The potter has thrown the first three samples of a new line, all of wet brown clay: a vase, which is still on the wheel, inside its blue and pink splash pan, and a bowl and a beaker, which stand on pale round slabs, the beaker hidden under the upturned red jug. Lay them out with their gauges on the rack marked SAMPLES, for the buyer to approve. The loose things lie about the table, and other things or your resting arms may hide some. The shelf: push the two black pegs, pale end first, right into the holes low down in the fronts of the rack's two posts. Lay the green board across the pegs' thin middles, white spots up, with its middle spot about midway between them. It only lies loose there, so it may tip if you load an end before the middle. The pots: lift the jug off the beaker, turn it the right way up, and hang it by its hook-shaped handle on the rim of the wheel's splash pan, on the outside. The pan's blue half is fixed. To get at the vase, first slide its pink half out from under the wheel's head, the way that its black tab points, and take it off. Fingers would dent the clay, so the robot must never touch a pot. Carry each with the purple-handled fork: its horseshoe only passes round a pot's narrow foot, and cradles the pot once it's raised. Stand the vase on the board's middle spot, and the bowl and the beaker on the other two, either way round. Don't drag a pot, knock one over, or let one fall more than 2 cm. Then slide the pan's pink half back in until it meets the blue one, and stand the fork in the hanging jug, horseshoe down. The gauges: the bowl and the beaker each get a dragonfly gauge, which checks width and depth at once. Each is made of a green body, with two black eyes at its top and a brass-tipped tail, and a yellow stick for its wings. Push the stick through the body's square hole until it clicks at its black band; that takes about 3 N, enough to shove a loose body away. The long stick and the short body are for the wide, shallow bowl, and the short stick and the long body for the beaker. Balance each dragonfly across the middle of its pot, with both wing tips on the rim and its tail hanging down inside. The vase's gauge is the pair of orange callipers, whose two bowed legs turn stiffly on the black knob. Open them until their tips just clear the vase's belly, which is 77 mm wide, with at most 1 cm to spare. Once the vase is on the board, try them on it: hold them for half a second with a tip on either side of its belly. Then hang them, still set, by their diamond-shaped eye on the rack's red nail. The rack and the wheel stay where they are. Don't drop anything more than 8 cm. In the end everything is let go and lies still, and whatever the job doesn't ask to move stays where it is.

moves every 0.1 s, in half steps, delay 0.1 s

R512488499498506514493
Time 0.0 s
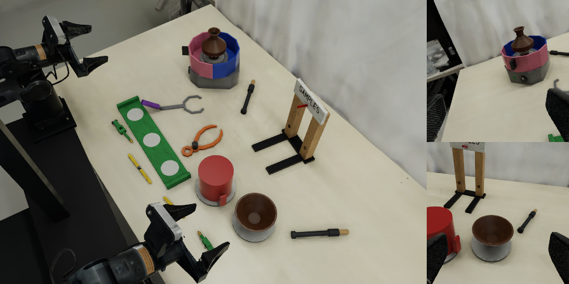C555 R499674320577533554560490420100 L424668448580522555549528418100

R524474499496512528493
R544464502495518536489
R558462507494522542491
R571474511494524542488
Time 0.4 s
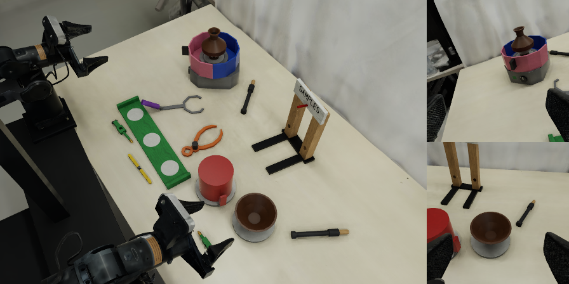C555 R503670321574546548556496417088 L424668448580522555549528418100

R578484516494526542492
R557492509496520528500
R558502514494518525491
R564512519492516526491
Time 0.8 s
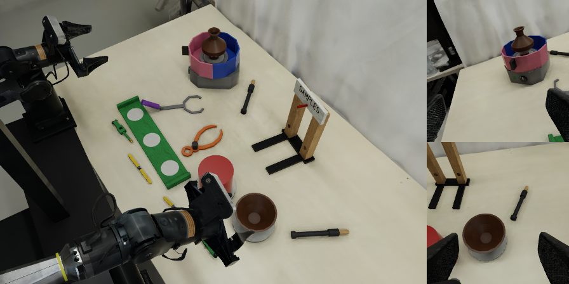C555 R514667323568562538545505411076 L424668448580522555549528418100

R564514519491514524500
R568522516493516523492
R572530513491518522492
R577536512491522524500
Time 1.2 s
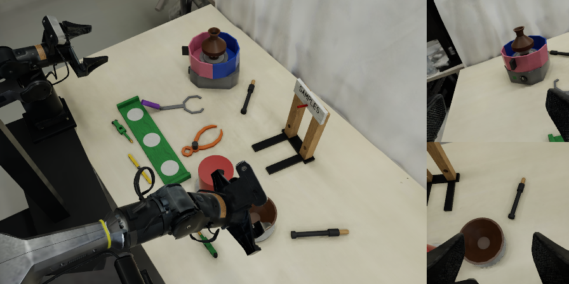C555 R524670327561573530536507407064 L424668448580522555549528418100

R555526503495516516500
R552532503494514515492
R556542505492514516492
R566552508492518519500
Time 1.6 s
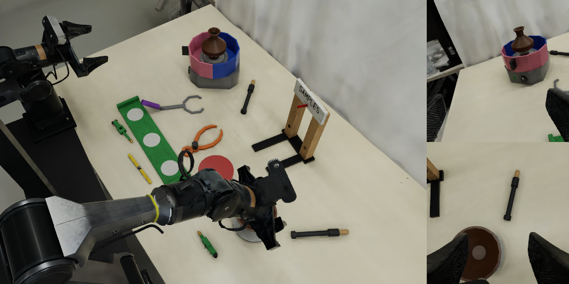C555 R534677329554581522527508404057 L424668448580522555549528418100

R550540503492514513500
R547544499492514513493
R550554500491516514493
R556564501489518516500
